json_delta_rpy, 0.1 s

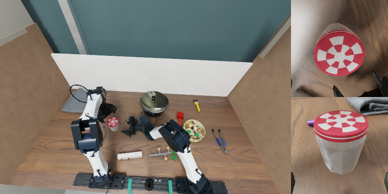R 338 202 77, 17 95 -25, 98 -18 -1, 91. L 353 306 164, 4 -10 -99, 81 -58 9, 91. Camera -84 45 882, 67 1 -74, 5 -100 2

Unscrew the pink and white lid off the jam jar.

{"right": {"position": {"x": 0.3, "y": 2.5, "z": -3.9}, "rotation": {"roll": 0.0, "pitch": 0.2, "yaw": 0.4}}, "left": {"position": {"x": 1.3, "y": 0.5, "z": -0.1}, "rotation": {"roll": -0.2, "pitch": 0.6, "yaw": 0.4}}}
